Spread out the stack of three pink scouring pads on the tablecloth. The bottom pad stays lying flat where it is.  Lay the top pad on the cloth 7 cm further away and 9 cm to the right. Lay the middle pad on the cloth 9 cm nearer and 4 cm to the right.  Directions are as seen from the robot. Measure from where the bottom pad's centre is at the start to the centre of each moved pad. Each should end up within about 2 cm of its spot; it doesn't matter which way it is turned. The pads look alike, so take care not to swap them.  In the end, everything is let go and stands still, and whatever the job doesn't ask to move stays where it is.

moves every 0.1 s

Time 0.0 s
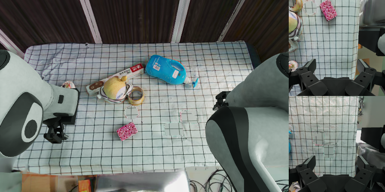C566 R563643291501600502503502400085e564560171 L440645291501600498501498400085e439559174

L510511502500496500500
L520522504500492500500
L524527505500491500500
L531537505499489500500
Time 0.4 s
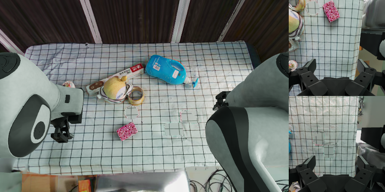C566 R563643291501600502503502400085e564560171 L444648292500600499506499400085e440559175

L533542505499488500500
L534544505499487499500
L534546505499487499500
L534546505499486499500
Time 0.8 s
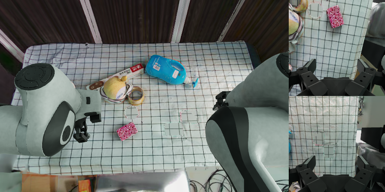C566 R563643291501600502503502400085e564560171 L452658294500600500517500401085e441556180

L533545505499486499500
L533546505499486499500
L532547504499486499500
L531547504499486499500
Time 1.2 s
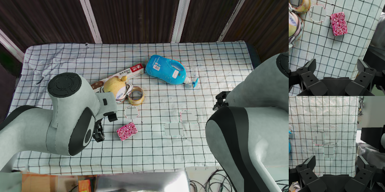C566 R563643291501600502503502400085e564560171 L462670296500600501531501405085e443553191

L531548503499486499500
L530548503498486499500
L530548503498486499500
L528549503498487499500
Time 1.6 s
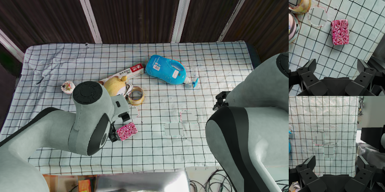C566 R563643291501600502503502400085e564560171 L470682297500600501543501410085e446552204

L525546503499489499500
L521541504499491499500
L516535505499493500500
L510525506499495500500
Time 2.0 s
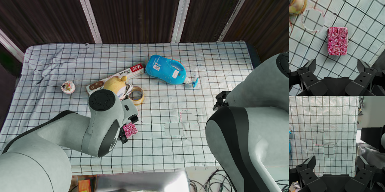C566 R563643291501600502503502400085e564560171 L476692297501600501550500414085e447552215

L507520506499497500500
L506518506
L505517505
L505516504
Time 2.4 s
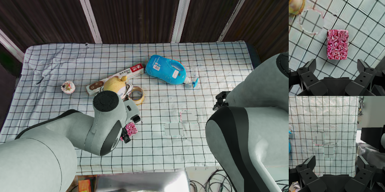C566 R563643291501600502503502400085e564560171 L478697298501600501552500415085e448553222

L505516504
L505515504
L505515504
L505515504
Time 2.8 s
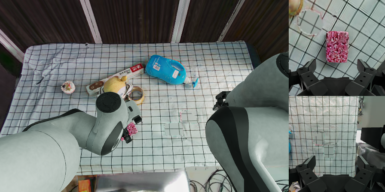C566 R563643291501600502503502400085e564560171 L479700299501600501552500415085e448553226

L504512503
L503509503
L502507502
L501505503
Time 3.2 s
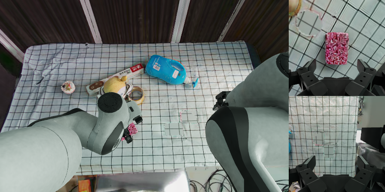C566 R563643291501600502503502400085e564560171 L479701299501600500552500415085e448554228

L501505502
L501505502
L501505502
L501504501
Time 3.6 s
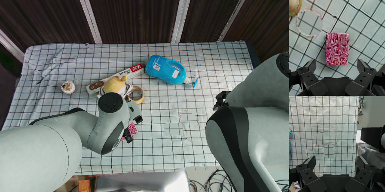C566 R563643291501600502503502400085e564560171 L479702299500600501552500415085e448554229

L501503501
hold
hold
hold
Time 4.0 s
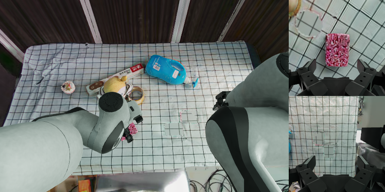C566 R563643291501600502503502400085e564560171 L480703300501600500553499415085e448554231

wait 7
L502506501500503501500
L504513502500504501500
L505514502500504500500
L505519502
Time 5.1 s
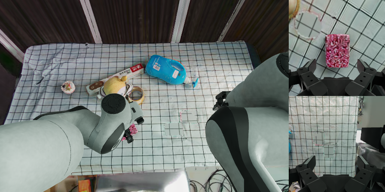C566 R563643291501600502503502400085e564560171 L480704300499600501549501413085e448555232

L503521502
L502518503
L500517503
L500515503
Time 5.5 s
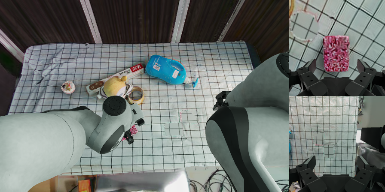C566 R563643291501600502503502400085e564560171 L481708300500600501548501413085e447556237

L500512503
L500511502
L501511501
L501511501
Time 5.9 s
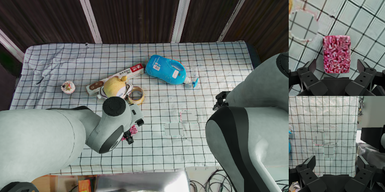C566 R563643291501600502503502400085e564560171 L481710300500600501549501413085e447557240

L501510501
L501510501
L501509501
L501508501
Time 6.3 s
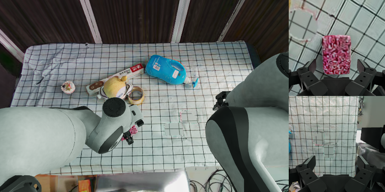C566 R563643291501600502503502400085e564560171 L480711299500600501549500413085e447558241

L502507501
L502506501
L502506501
L501506502
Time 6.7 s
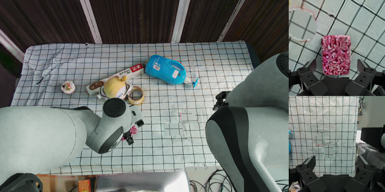C566 R563643291501600502503502400085e564560171 L481712299500600501549500413085e447558241

L501505502
L501504501
L501502501
hold
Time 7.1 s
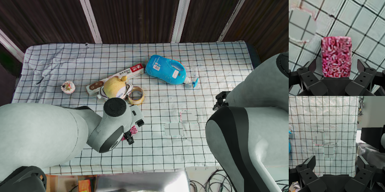C566 R563643291501600502503502400085e564560171 L481713300501600500549500413085e447559243

hold
hold
hold
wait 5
L499499499500500500460
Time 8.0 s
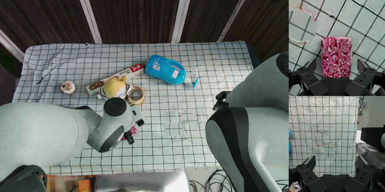C566 R563643291501600502503502400085e564560171 L481714300501600500549500413084e447559244

L499499499500500500460
L499499499500500500460
L499499499500500500460
L499499499500500500460
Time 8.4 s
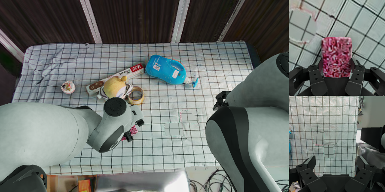C566 R563643291501600502503502400085e564560171 L481714300501600500549500413056e447559244

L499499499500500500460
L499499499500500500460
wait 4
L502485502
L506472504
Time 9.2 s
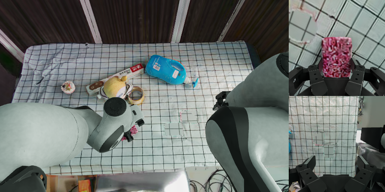C566 R563643291501600502503502400085e564560171 L481713300501600500549499413056e448559243

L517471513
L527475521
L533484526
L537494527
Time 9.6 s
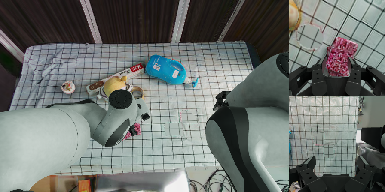C566 R563643291501600502503502400085e564560171 L487705306500600502548502412042e448557238

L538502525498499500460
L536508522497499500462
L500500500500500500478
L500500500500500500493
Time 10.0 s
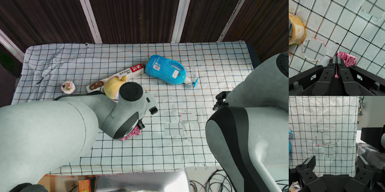C566 R563643291501600502503502400085e564560171 L494702310501600503548502412001e450558241

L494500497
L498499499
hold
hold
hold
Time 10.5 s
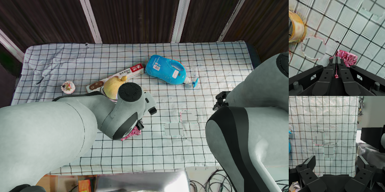C566 R563643291501600502503502400085e564560171 L493702310501600503549502413001e449558240

L494500494500508500540
L490501489499516500540
L486502484499522501540
L485502482498524500540
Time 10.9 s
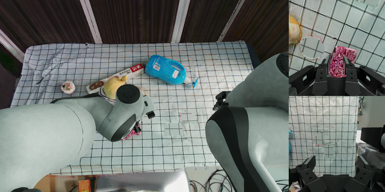C566 R563643291501600502503502400085e564560171 L491703307500600502535502406034e449557239

L487505482498522500540
L489509484499520500540
L493514489499513499533
L497516493499508499521
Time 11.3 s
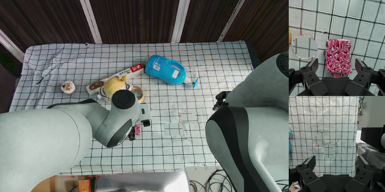C566 R563643291501600502503502400085e564560171 L487705303500600501518501402081e448557238

L499514497500504499508
L500515500
L501517502
L501517502
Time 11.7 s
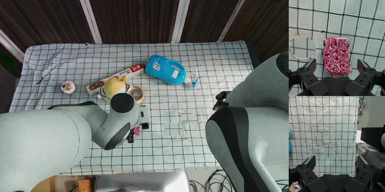C566 R563643291501600502503502400085e564560171 L486706302500600502515502401085e448557238

L502518502
L504518501
L504517501
L505516501
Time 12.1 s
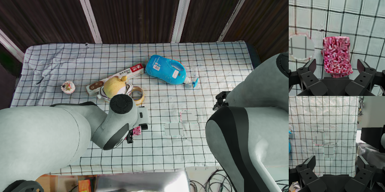C566 R563643291501600502503502400085e564560171 L486709302500600502515502401085e448558241

L505515501
L506514501
L506513501
L506512501
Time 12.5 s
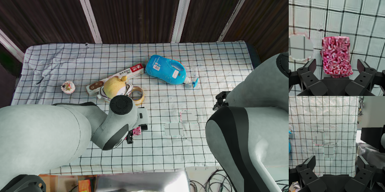C566 R563643291501600502503502400085e564560171 L486710302500600502515501401085e448558242

L506511502
L505511502
L505510502
L505510502
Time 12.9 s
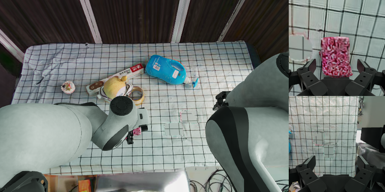C566 R563643291501600502503502400085e564560171 L486712301500600501515501401085e448559243

L505507503
L504504504
L502501504
L501499503
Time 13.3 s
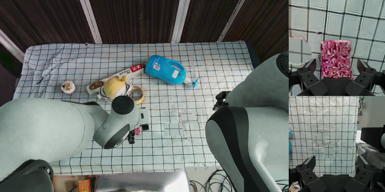C566 R563643291501600502503502400085e564560171 L487714302501600500516500401085e449560246

L499498501
L499497499
L498498498
L498498498
L498498498
L498498498
L498498498
L498498498
L498498498
L498498498500500501460
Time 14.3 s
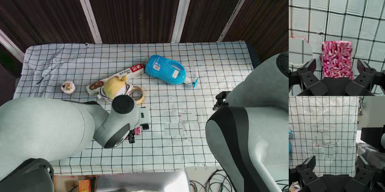C566 R563643291501600502503502400085e564560171 L487714303501600500516500401085e449560246

L498498498500500501460
L498498498500500501460
L498498499500500501460
L498498499500500501460
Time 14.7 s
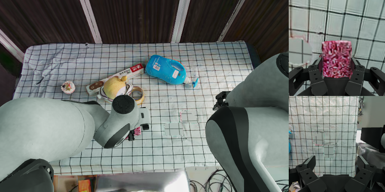C566 R563643291501600502503502400085e564560171 L487714302501600500515500401056e449560246

L499498499500500500460
L499498499500500500460
hold
hold
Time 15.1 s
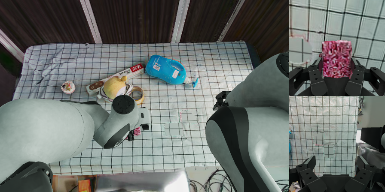C566 R563643291501600502503502400085e564560171 L487713302500600500515500401056e449560245

hold
hold
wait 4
L501492501
L502484501
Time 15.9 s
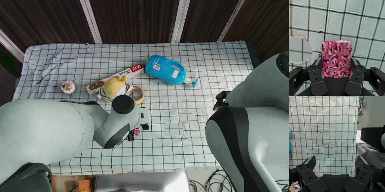C566 R563643291501600502503502400085e564560171 L487712302500600500516500401056e449560245

L511481509
L519479517
L528485526
L534493532
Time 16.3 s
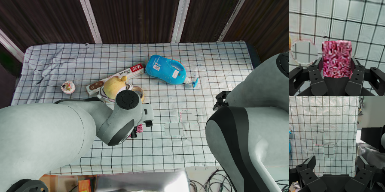C566 R563643291501600502503502400085e564560171 L490707304499600501516501401056e449558241

L529499526
L530506524
L529512522
L528514521
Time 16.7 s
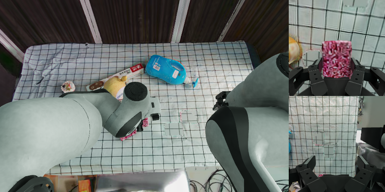C566 R563643291501600502503502400085e564560171 L497704311500600502515502401056e450559243

L525515521
L521515520
L517514519
L514513518
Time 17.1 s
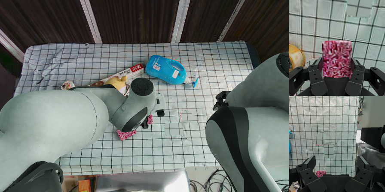C566 R563643291501600502503502400085e564560171 L502705314501600501515501401056e452561247

L512512517
L512512516
L512512515
L511512514
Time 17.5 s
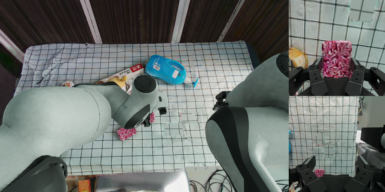C566 R563643291501600502503502400085e564560171 L504705316501600501515500401056e452562249

L509512512
L507512511
L505512510
L504512510
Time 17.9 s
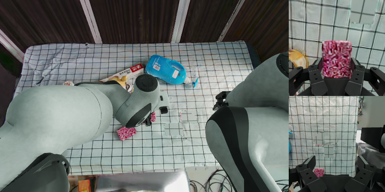C566 R563643291501600502503502400085e564560171 L505705317501600500515500401056e453563250

L504512509
L504512509
L504511508
L504509505
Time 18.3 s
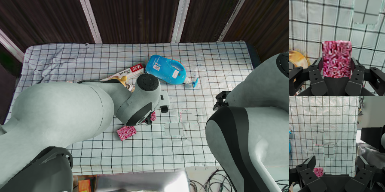C566 R563643291501600502503502400085e564560171 L506707318500600500515500401056e453564252

L502505503
hold
L499498500
L499496499
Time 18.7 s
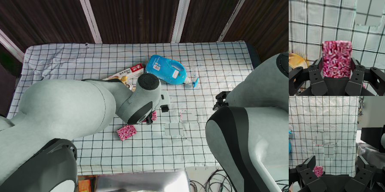C566 R563643291501600502503502400085e564560171 L507709319501600500515500401056e453566254

L498496499
L498496498
L498496498
L498496498
L498496498
L498496498
L498497498
L498498497
L498500497
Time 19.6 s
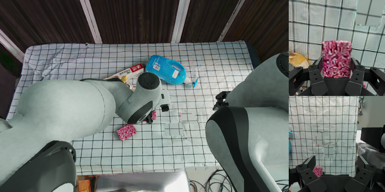C566 R563643291501600502503502400085e564560171 L507707320500600500515500401056e453566254

L499501497
L499501497
hold
hold
